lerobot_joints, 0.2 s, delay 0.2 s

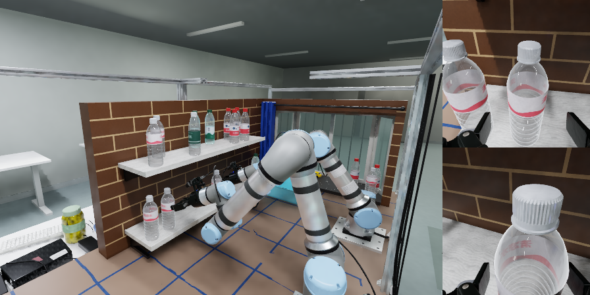R joints 106 -53 98 -199 -83 -4, 743 7 228, 83 35 -42, 39 -92 0, 88. L joints -78 -108 -123 25 87 1, 678 364 259, 89 13 -43, 15 -99 0, 88. Camera -125 1032 774, 61 -76 -22, -78 -62 0
{"right_j1.pos": 105.9, "right_j2.pos": -53.4, "right_j3.pos": 98.0, "right_j4.pos": -198.8, "right_j5.pos": -83.5, "right_j6.pos": -3.7, "right_grip.pos": 100, "left_j1.pos": -78.3, "left_j2.pos": -108.0, "left_j3.pos": -123.3, "left_j4.pos": 25.2, "left_j5.pos": 87.0, "left_j6.pos": 1.0, "left_grip.pos": 100}

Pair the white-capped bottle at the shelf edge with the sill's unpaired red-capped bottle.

{"right_j1.pos": 105.9, "right_j2.pos": -53.4, "right_j3.pos": 98.0, "right_j4.pos": -198.8, "right_j5.pos": -83.5, "right_j6.pos": -3.7, "right_grip.pos": 54, "left_j1.pos": -78.3, "left_j2.pos": -108.0, "left_j3.pos": -123.3, "left_j4.pos": 25.2, "left_j5.pos": 87.0, "left_j6.pos": 1.0, "left_grip.pos": 100}
